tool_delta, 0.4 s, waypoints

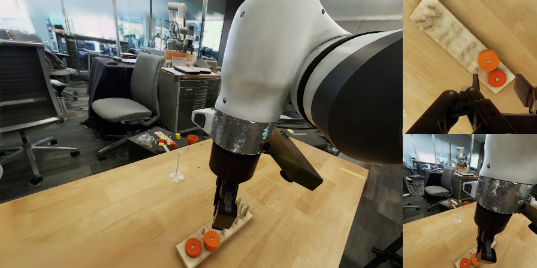R 70 282 221, 0 100 1, -15 1 -99, 48. Camera 399, 6 45 89, 99 -12 0

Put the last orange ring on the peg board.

R502500500500500501499
